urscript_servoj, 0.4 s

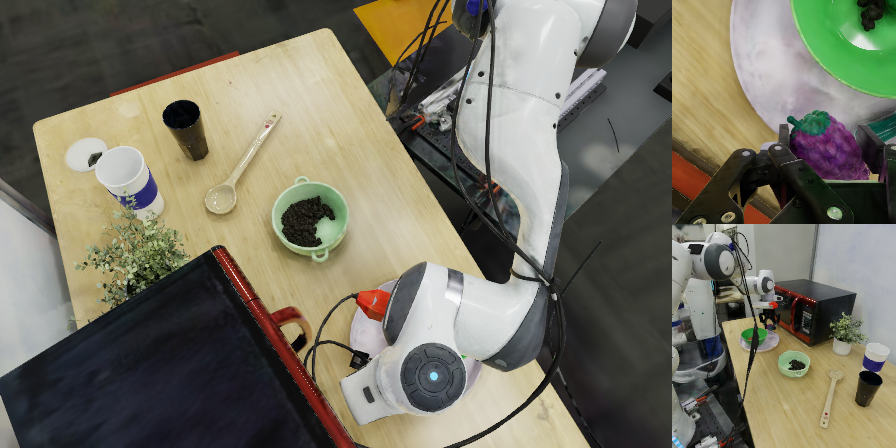R joints 26 43 0 -81 -8 116 2, 629 277 63, -9 -18 -98, -45 89 -12, 58. Camera 795 338 940, -30 -34 -89, -74 68 -1
servoj([0.4535, 0.7503, -0.0025, -1.4107, -0.1370, 2.0264, 0.0359])
rq_move(86)

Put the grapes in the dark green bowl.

servoj([0.4541, 0.6931, -0.0027, -1.3637, -0.1275, 1.9113, 0.0184])
rq_move(201)
